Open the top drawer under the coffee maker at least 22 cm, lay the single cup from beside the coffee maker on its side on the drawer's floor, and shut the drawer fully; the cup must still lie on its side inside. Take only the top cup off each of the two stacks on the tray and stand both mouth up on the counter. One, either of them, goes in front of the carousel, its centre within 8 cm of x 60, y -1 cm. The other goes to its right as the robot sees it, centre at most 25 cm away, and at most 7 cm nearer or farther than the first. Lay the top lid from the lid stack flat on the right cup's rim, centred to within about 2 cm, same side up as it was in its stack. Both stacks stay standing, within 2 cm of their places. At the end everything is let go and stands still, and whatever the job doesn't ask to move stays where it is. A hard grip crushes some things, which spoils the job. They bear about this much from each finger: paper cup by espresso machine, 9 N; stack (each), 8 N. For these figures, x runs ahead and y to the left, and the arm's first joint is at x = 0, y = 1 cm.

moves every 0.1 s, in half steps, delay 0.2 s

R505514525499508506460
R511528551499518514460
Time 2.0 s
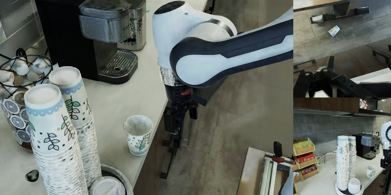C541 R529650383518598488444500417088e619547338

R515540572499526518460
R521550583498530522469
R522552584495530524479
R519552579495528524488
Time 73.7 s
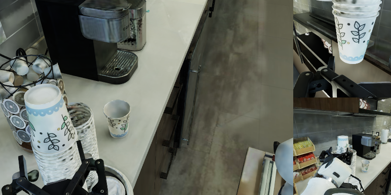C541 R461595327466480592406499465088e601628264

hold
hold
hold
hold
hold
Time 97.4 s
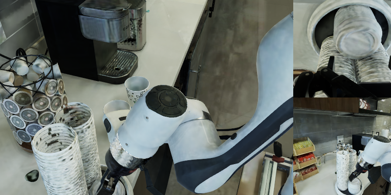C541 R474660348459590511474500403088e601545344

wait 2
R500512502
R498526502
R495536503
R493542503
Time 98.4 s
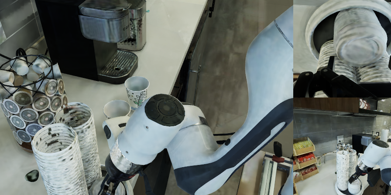C541 R474666349459590511475500403088e595546344

R496512501
R496514501
R496514501
R498518502
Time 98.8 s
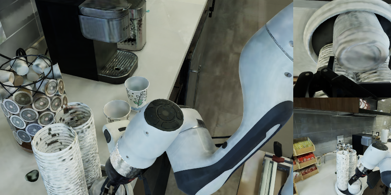C541 R473669349459590511475500403088e593546345

R498514500
R498508500
R498502500
R496498501
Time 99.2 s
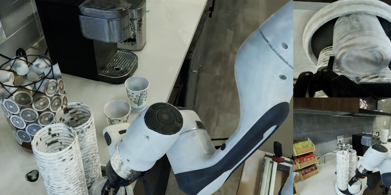C541 R473671349459590511475500403088e591546345

R496498501
R496498501
R496498501
R496498501
R496498501
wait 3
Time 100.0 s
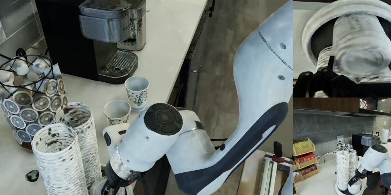C541 R473671349458590511475500403088e590546345

hold
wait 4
R502500500500502498486
R502500500500502498486
R502500500500500498489
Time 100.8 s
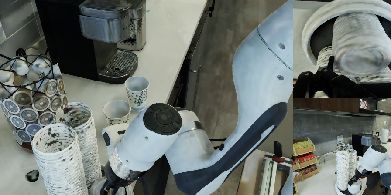C541 R473671349458590511475500403087e590546345

R504500501500500498493
R504500501500500498493
R502500500500500498493
hold
hold
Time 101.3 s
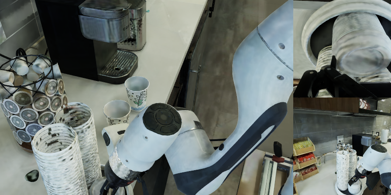C541 R473671349459590511474500403081e590546345

hold
hold
R507486497
R511470496
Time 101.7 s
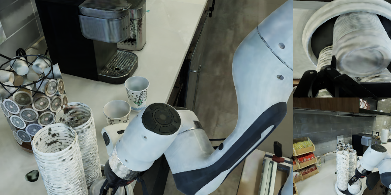C541 R473671349459591511474500403081e590546345

R517436495
R524402494
R523410498
R520434502
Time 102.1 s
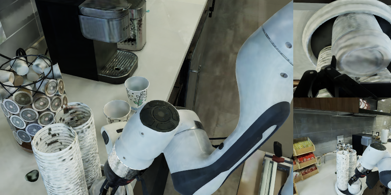C541 R473668348461591510474500404081e593546344

R516464503
R513488505
R511498506
R511500506
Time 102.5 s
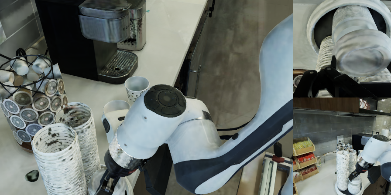C541 R475659347460591511474500404081e601545343

R509498504
R506494501
R502492498
R498494498
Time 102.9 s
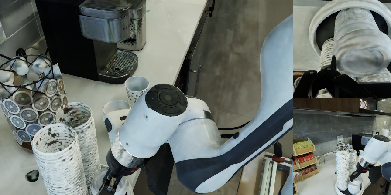C541 R476659348461591511474501403081e602545344

R498496500
hold
R496502499
R496502499
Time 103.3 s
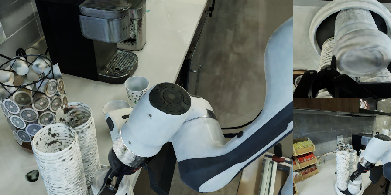C541 R477658348460591511474500403081e604545344

R496502499
R496502499
R498502500
R498504500
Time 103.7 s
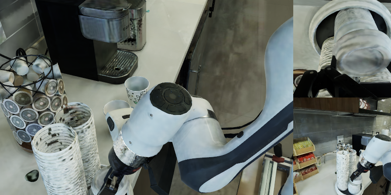C541 R476658348459591511474500403081e604545344

R498504500
R498504500
hold
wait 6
R498498502
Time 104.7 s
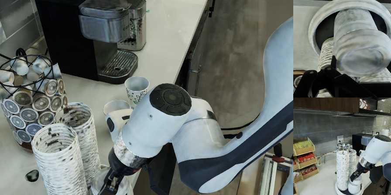C541 R476659348459591511475500403081e604545344

R524484501500502500490
R551470502500504500490
R577460501500506500490
R587450523500512500490
R589444546500516498490
R583442567500518498490
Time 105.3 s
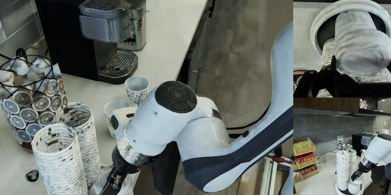C541 R479657348459590511473499404081e608546343

R568452582500518498490
R556466590500516498490
R544476598500516498490
R533490602501514496490
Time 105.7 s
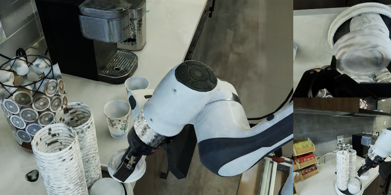C541 R487649357459590514465499406081e621547343

R525496603501512496490
R521500602503510494490
R514500574503506496490
R508502575503506496490
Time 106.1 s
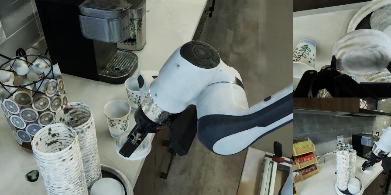C541 R491648372460590517458498409081e624548343

R500500582503506496490
R495500597503506496490
R493500578505504497490
R492502584504506499490
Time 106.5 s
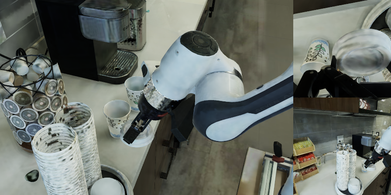C541 R493648382462591518454498411081e623548344

R491502586504506499490
R493502600504506499490
R495502580505504497490
R492502584505504497490
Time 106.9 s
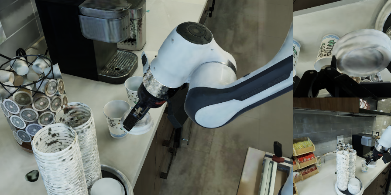C541 R492648393462591519451498413081e619547345

R491502586503506496490
R491502600502506498490
R493502580502506498490
R492504582502506498490
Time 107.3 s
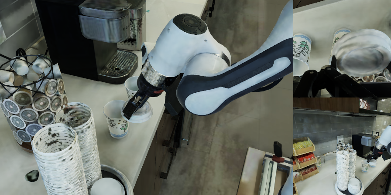C541 R492649405463591521448499415081e614546348

R490504584502506498490
R490504596500506498490
R491502578
R490502582500506498490
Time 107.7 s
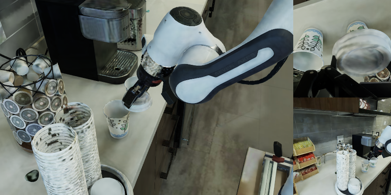C541 R492649418464591523444499417080e608546351

R490504584502506498490
R490504596502508498490
R489504575
R489504579500506498490
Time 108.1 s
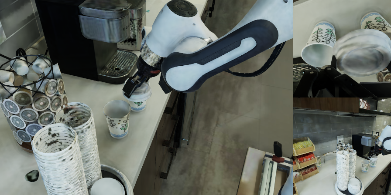C541 R492649428465591524441499419080e604546354

R488504583500506498490
R488504591
R488504573500504498490
R489518559
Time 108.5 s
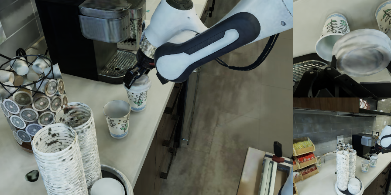C541 R492650440466591526438499421080e597546356

R487528544500502498490
R488532539
R489530537
R489520526
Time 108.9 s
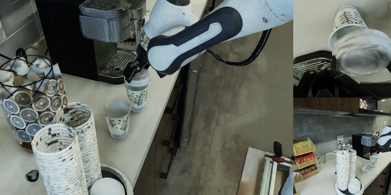C541 R492653449467591526436499423080e590547359

R488518518
R490516510
R491516506
R491518504
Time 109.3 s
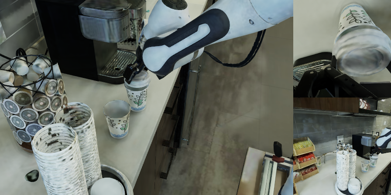C541 R491656452468591527436500423080e586548360

R491518502
R491518502
R492514500
R492508498
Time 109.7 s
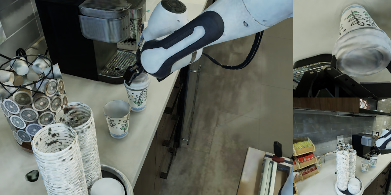C541 R491659453468591527436500423080e584549361

R492504498
R492500498
R492498498
R493498497
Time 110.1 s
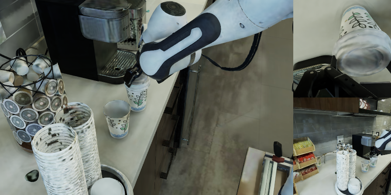C541 R491661453468591527436500423080e583550361

R494498499
R496500499
hold
hold
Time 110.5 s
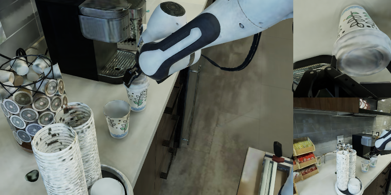C541 R490660452467591527436500423080e582550361

hold
hold
hold
hold
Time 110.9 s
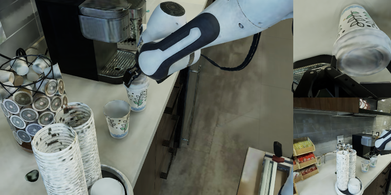C541 R490661453467591527436500423080e582550361

hold
R500498500500502500514
R500498500500502500508
R500474500500502500508
R500450500
R512414488
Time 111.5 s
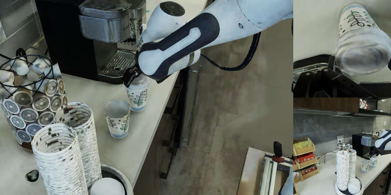C541 R490660453467591527436500423088e583549361

R530388471
R548366454
R562356445494502499500
R556392452494502499500
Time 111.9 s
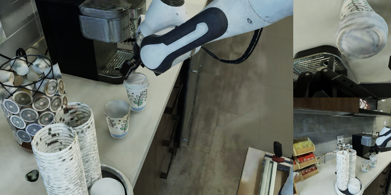C541 R489651454467590529437502423088e587548360

R546434464
R534476474
R524502480497504495500
R521512484497504495500
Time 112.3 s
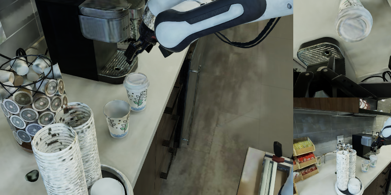C541 R494634450465590527437499422088e601546357

R519508485499504496500
R517502487
R514496491
R511494494
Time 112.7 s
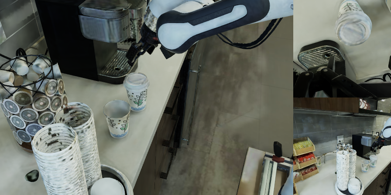C541 R495635448467590527436500423088e603546356

R507494497
R504496499
hold
hold
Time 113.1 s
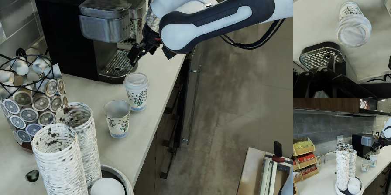C541 R497635447467591527436500423088e604546356

R498502502
R498502502
R497502504
R497502504
R497502504
R497502504
R497502504
R497502504
R497502504
R497502504
R497500504
R497500504
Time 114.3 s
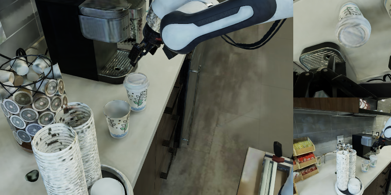C541 R497635447467591527436500423088e605546355

R497498504
R497498504
R497496504
R497496504
R497498504
hold
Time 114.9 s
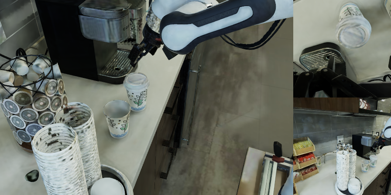C541 R497635447467591527436500423088e605546355

hold
hold
hold
hold
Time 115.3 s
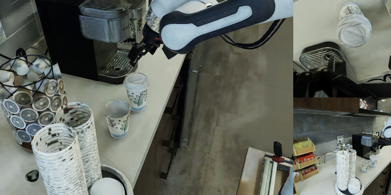C541 R497635447468591527436500423088e604546356

hold
hold
hold
hold
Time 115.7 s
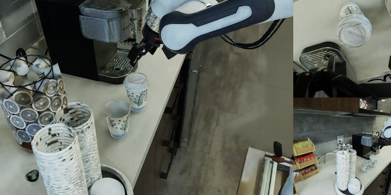C541 R497635447468591527436500423088e604546356

done
